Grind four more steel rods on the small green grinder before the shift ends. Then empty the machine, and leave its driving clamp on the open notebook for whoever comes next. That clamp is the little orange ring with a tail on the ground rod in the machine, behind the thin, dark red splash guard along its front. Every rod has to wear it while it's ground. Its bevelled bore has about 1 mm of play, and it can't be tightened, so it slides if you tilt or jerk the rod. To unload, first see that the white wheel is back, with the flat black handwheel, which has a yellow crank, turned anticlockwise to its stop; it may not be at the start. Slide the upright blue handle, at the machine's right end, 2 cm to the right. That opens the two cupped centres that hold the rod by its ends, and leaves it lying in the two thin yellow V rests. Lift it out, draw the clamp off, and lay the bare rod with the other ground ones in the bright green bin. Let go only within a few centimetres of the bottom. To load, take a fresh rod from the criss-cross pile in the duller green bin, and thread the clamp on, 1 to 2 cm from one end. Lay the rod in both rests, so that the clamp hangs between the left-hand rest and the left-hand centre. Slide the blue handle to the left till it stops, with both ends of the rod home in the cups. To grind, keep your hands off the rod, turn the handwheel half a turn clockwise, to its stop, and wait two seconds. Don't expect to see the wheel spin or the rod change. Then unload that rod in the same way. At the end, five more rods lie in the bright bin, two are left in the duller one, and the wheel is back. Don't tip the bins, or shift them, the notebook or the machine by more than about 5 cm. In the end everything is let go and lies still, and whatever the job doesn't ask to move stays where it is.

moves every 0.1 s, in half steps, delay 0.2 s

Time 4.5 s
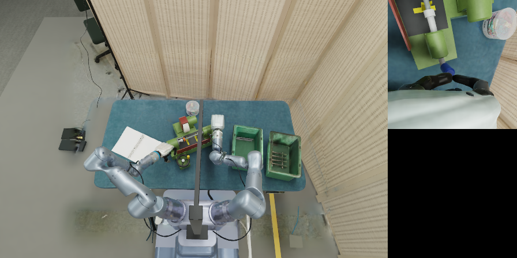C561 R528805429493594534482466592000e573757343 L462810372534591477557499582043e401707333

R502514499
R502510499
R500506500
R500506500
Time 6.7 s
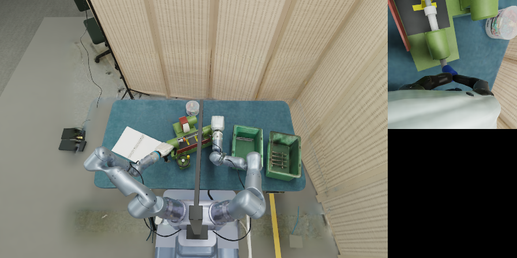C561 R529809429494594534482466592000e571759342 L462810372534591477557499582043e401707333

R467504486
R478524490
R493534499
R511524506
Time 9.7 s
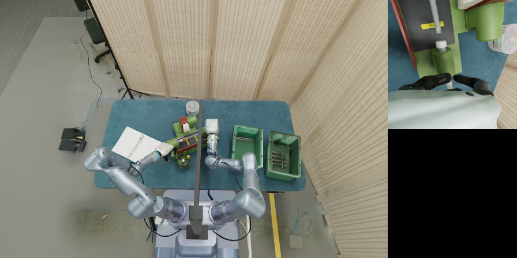C561 R518811425492594534477465591005e566761342 L462810372534591477557499582043e401707333

R433504473500482500509 L499500503502498499500
R434510471500488500507e463500506 L499500503
R432512472501492502505e452502504
R437516474 L500502500
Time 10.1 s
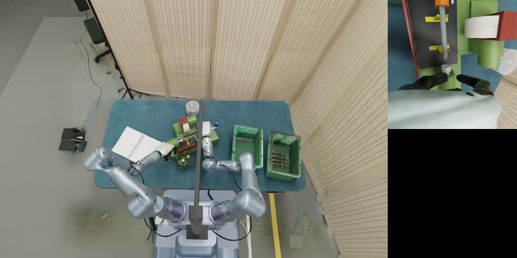C561 R506812420488594532466465588015e563762342 L462810373534591478556498583043e401707333

R445516476 L501502502502498499500
R462512484
R475518489
R481524493e468500497
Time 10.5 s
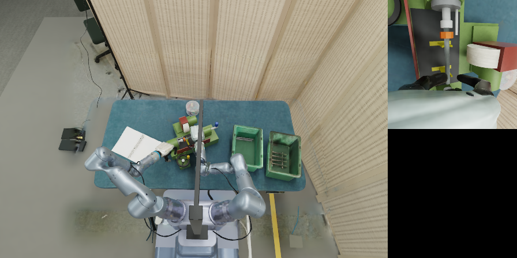C561 R495814415487594532464465587016e554763342 L462810373535592479556498583043e401708334

R478524490e467496500
R484516494
R491514495 L501500502
R494514496 L501500502499498498500
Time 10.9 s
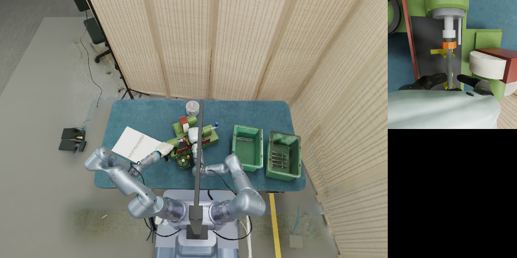C561 R492819414487594532465465587016e548764341 L462810373535591480556497583043e401708334

R494516496
R494516496e483494501 L500500504502498499500
R494516496e481492502 L500500504
R496510500
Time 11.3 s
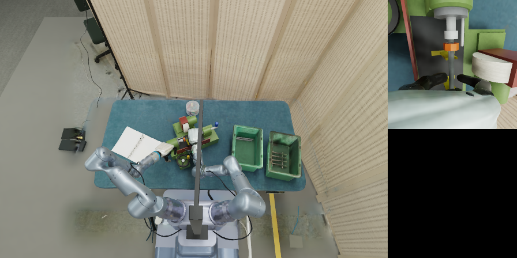C561 R491822414486594532465465587016e546765340 L462810373536591480555497584043e401708334

R495506498
R493504494
R494502496
R495502498
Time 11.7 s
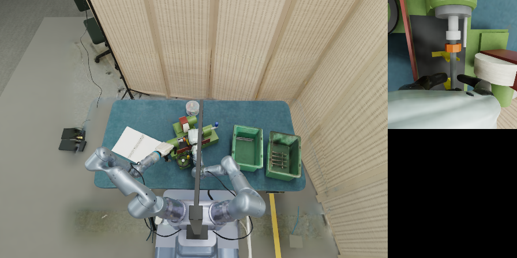C561 R491824414487594533465465587016e544764340 L462810374536591480554497584043e400709334

R495502498
R494502496
R497500497
hold
hold
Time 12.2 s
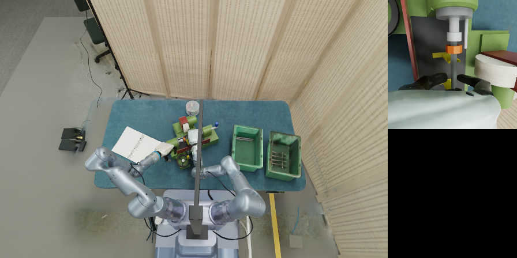C561 R491824413487594532464465587016e544764340 L462810374536591480554497584043e400709334

hold
hold
R500500500500500500479
R500500500500500500479
R500502500499500498495
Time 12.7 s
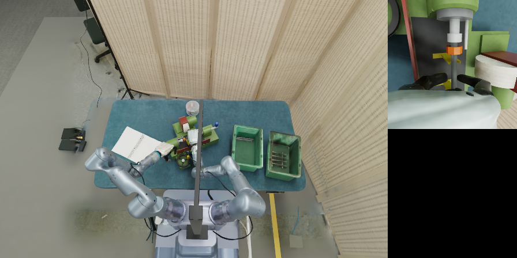C561 R491824413487594533464465586013e544764340 L462810374536591480554497584043e400709334

R499502498500500500495
R499502498498500501495
R508500503 L511496506499496494500
R513500505 L520492511497494488500
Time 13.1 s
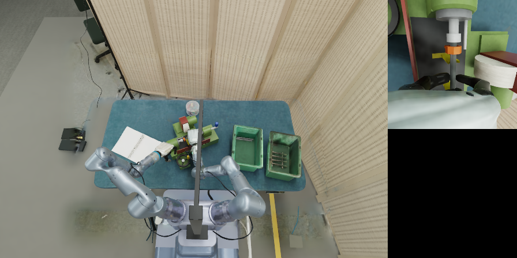C561 R491824413487594533464465586009e544764340 L462810374536591480554497584043e400709334

R514496507 L532488518495490478500
R509490505 L540486521493486470500
R505476502 L547486522493484470500
R503462503e501466522 L547486522493484470500
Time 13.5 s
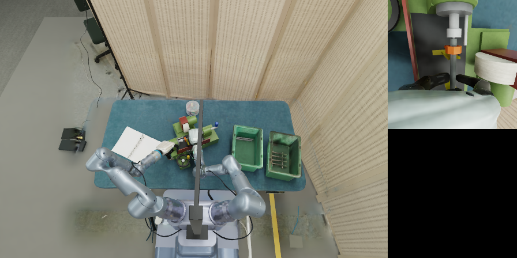C561 R492823414487594531464466587009e546763341 L467808377549585481548493588043e400712334

R510442508e508452527 L545484521493486470500
R513428509 L539486522493486475500
R511438510 L530490517495490480500
R518440511 L529490515495490480500
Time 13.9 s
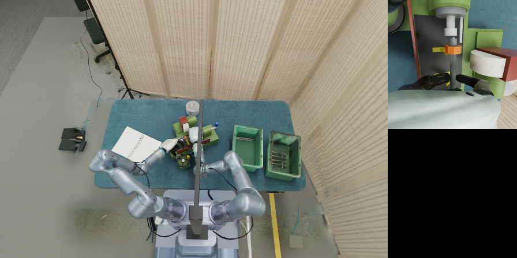C561 R493815414487594531463467587009e548756345 L477805381568571483535489593043e400719335

R526436510 L532488516495488478500
R533440516 L531488515495490480500
R542460505503506501495 L535488519494488476500
R553472496502510499495 L544486524493484470500
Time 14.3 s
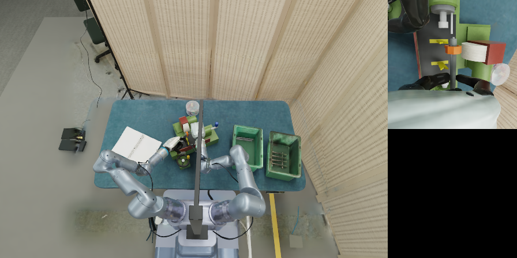C561 R497803415487594531463466587009e554748349 L483803385579559486526488596043e400725337

R562480492502512499495 L546484523493484470500
R563486489500510500495 L541484523492484468500
R562490487500510500495 L538482525492484468500
R563488489503510501495 L534484522493484470500
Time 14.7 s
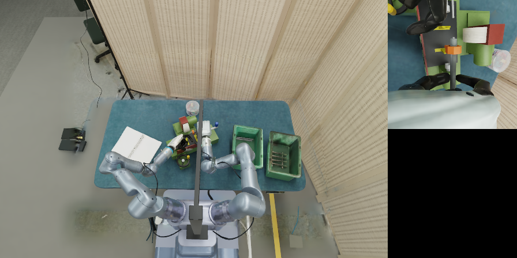C561 R507799413489594532468466589009e561745350 L492800390591541493512489599043e402734338

R562488487503510501495 L537484523492484468500
R565488488502512499495 L539484524492484468500
R563488489502510499495 L547484525493484470500
R562490487502510499496 L553484524493484470500
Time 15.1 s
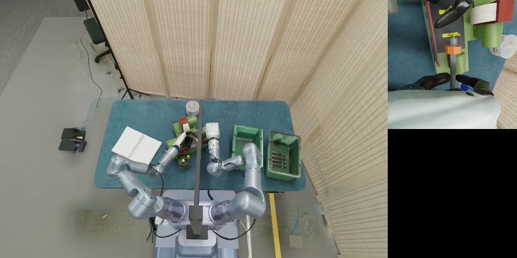C561 R520797410490594532475466591009e569744349 L500796394598518503498494600043e406745339

R562490487502510499496 L564488519495490478500
R560488488502510499496 L568492513497494488500
R539490493502506499496 L543494507
R531492495503506501496 L537498503
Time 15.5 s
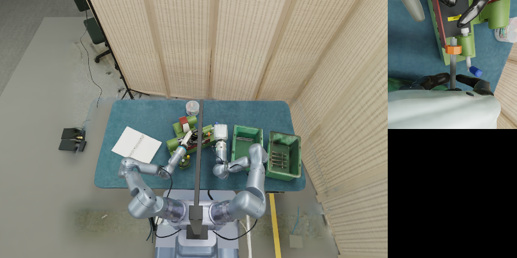C561 R532796407493594533481467592009e576743347 L511794399599501512488499599043e415755340

R532492494503506501496 L538500507
R535492495502506499496 L543496502
R527492497 L530498504
R521492497502504499496 L525498502
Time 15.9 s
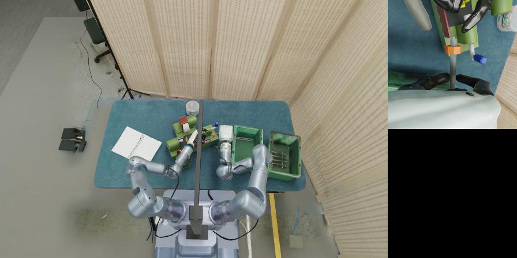C561 R539796405494594533485466593009e580742346 L519794400599500513487500599043e423758343

R517494499 L522498501
R514496498 L519498502
R514494498 L516500501
R513494499503502501496 L516498501
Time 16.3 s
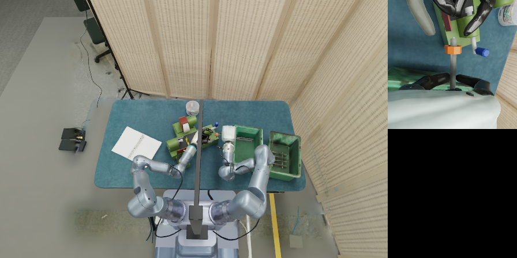C561 R543795404495594533487466593009e582742345 L524794401599500513487500599043e428759344

R513494499 L518498501
R513494499502502499496 L515498500
R507494501 L508500499
R503496501
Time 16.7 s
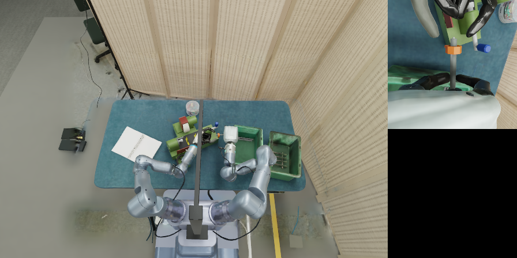C561 R546795403495594534488466593009e584741344 L527794401599500513487500599043e430759344

R501496502
R501496502
R501496502
R501496502
R501496502
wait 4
L511500500500500500495
L520500500500500500495
L520500500
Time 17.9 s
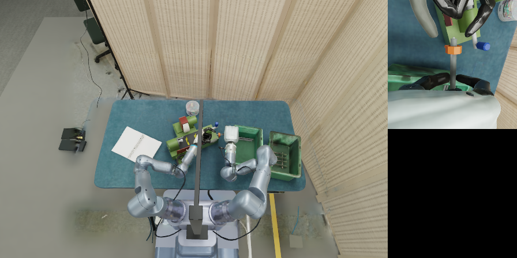C561 R546794403496594534488465593009e584741344 L528794401599500513487500599042e431759345

L512500501
L510500502
L512500501
L514500502
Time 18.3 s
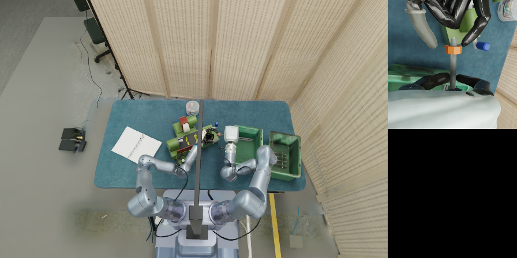C561 R546794403496594534488465593009e584741344 L531794401599500513487500599039e434760345

L512500503e518490510
L505500502500500500464e510490508
L500502500501500502464
L499504498498500501482
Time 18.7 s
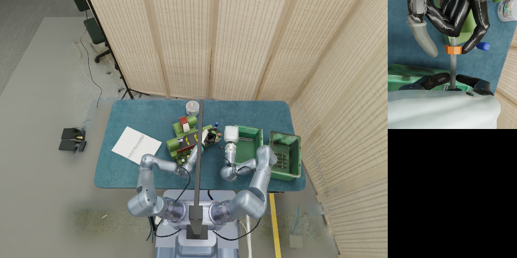C561 R546794403496594534488465593009e584741344 L534793402599499513487500599031e437759346

L499502498498500501482
L499502498500500500482
hold
hold
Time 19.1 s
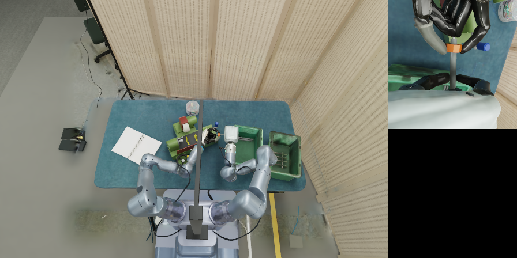C561 R546794403496594534488466593009e584741344 L534793402599500513487500599023e438759346

hold
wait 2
R507500501
R514500502
R528500503
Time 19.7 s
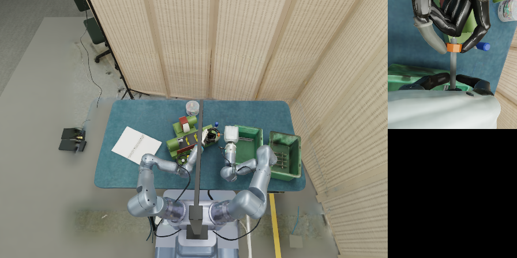C561 R546794403496594534488466593009e585741344 L534793402599499513487500599023e438759346

R537500503498502501496
R544506491493504499496
R544516476487506500496
R548524465480508500496 L499498503
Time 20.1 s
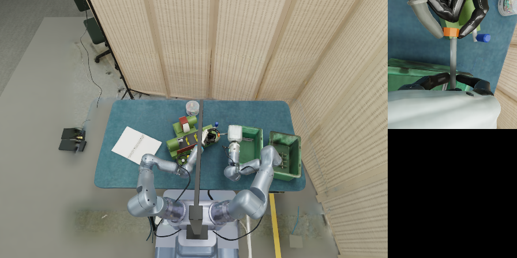C561 R553794404496594534489466593009e589738342 L534794401599500513487500599023e438759346

R552526459476510500496 L499498503
R553526458476510500496
R551526457478510501496
R551526457478510499496
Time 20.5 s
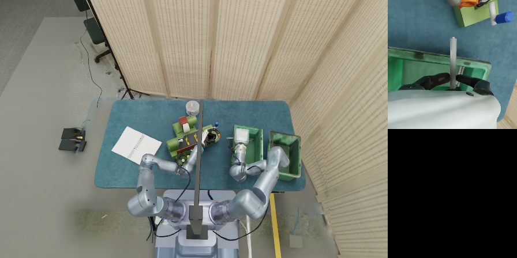C561 R563798397499598521495479598009e595733338 L534794401599500513487500599023e438759346

R551526457476510500496
R549526458476510500496
R547530459476510500496
R529544472473510503496
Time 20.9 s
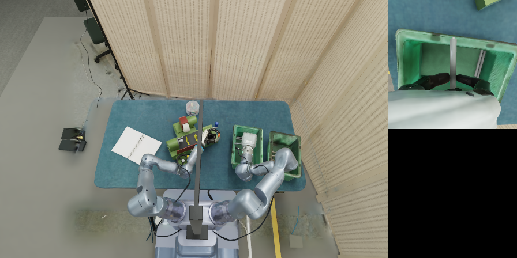C561 R575803389500600506503494600009e600727333 L534794401599500513487500599023e438759346

R514558483471510504496
R499566492469508505496
R493572494468508506496
R489572496470506507496
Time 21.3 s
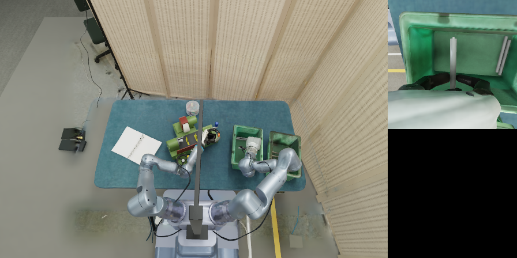C561 R581810385500599490510510599009e602723332 L534794401599500513487500599023e438759346

R490572493474506505496
R490574493483504506496
R490572493491502504496
R494546492
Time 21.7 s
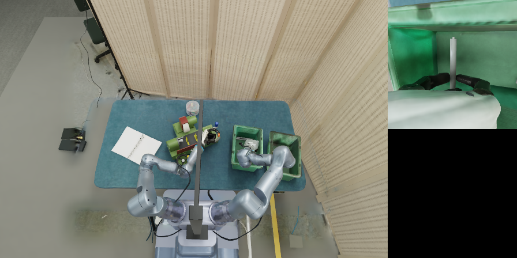C561 R581826385496595469515531594009e597727336 L534794401599500513487500599023e438759346

R494538492
R497540497
R496542491
R495532494
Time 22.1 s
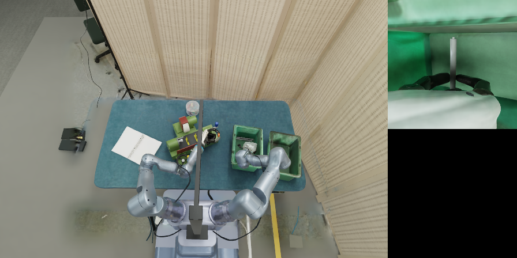C561 R581836385495594467515533593009e595734338 L534794401599500513487500599023e438759346

R496528495
R496524495
R497520493
R497518493
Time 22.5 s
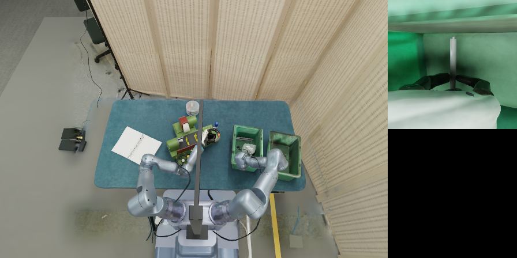C561 R581842385495594467515534593009e594739338 L534794401599500513487500599023e438759346

R496518495
R496520495
R496516495
R497510493
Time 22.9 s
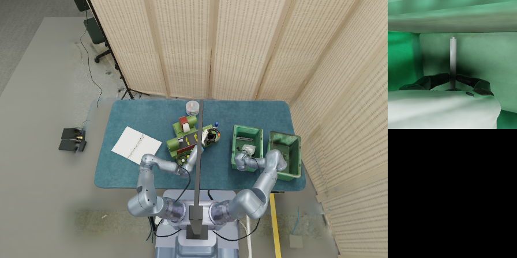C561 R581844385495594467515534593009e594741338 L534794401599500513487500599023e438759346

R496504495
R496504495
R495504494
R495504494
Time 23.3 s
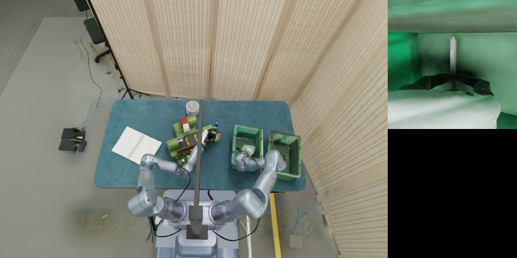C561 R581846385495594467515534593009e593743337 L534794401599500513487500599023e438759346

R496504495
R498502496
hold
hold
hold
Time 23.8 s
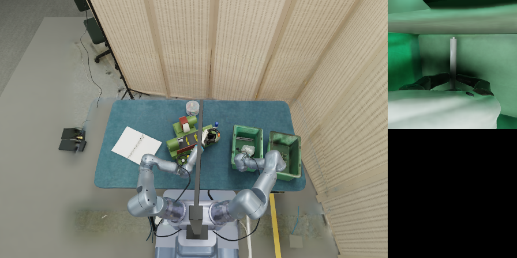C561 R580846384495594466515534593009e593743337 L534794401599500513487500599023e438759346

hold
R500500500500500500517
R500500500500500500517
R500500500500500500507
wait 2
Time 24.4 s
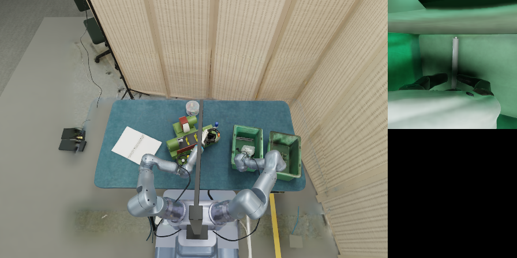C561 R580846384495594466515534593014e593743337 L534794401599500513487500599023e438759346

hold
R500484500
R500468500
R500432504
R500406504
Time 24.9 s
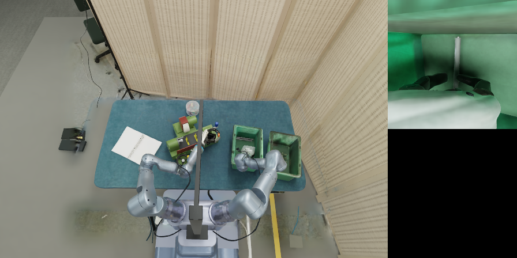C561 R580844384495594466515535593014e594740337 L534794401599500513487500599023e438759346

R503392507
R502390504
R502392505
R505396506
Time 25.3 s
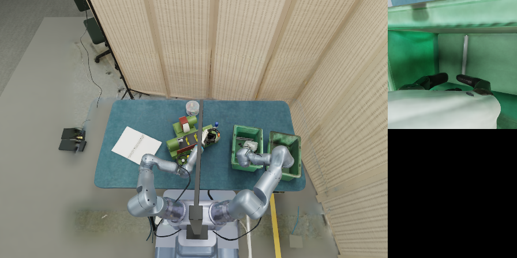C561 R580825384495594466514535593014e597725336 L534794401599500513487500599023e438759346

R520426506
R534452507503502501500
R551480505
R560496510503502501500
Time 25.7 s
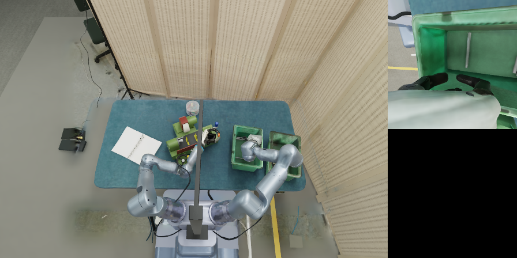C561 R584807385495594466515534593014e599710331 L534794401599500513487500599023e438759346

R566502510504504500500
R568502509
R569502511502502499500
R567500511
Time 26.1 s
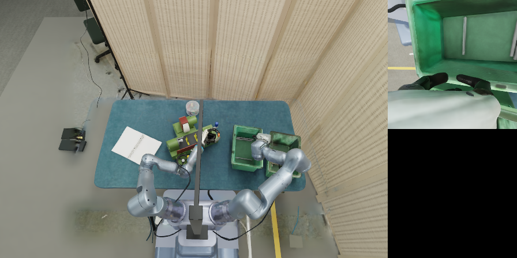C561 R596806386494595468517532593014e603707325 L534794401599500513487500599023e438759346

R566502510502504499500
R566502510
R566502510502502499500
R566500510504502500500
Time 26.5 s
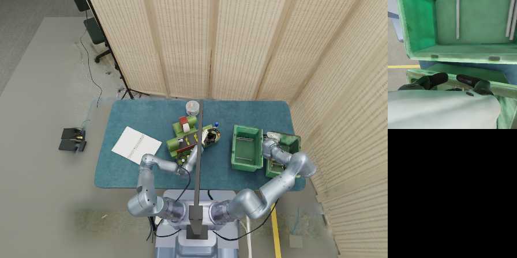C561 R610806389494595469519531593014e606706320 L534794401599500513487500599023e438759346

R565502508504502498500
R568502509502502499500
R561504509503502501500
R553504506
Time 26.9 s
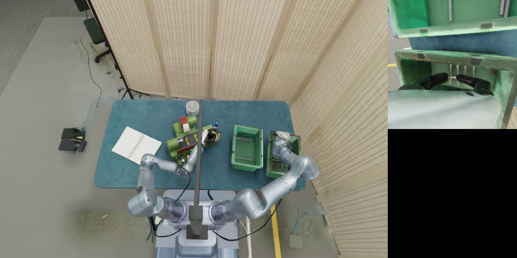C561 R624806390494596471520529593014e608707317 L534794401599500513487500599023e438759346

R537504503
R527508505500502500500
R522512505
R520512506
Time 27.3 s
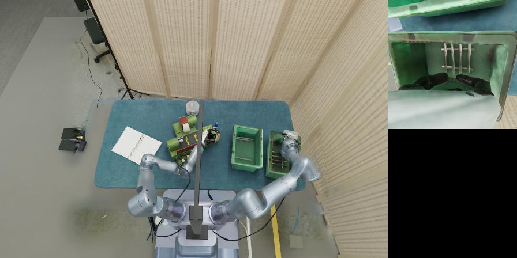C561 R634807392494596472521528594014e609708317 L534794401599500513487500599023e438759346

R516508506503502501500
R506506504
R504508500
R503512503
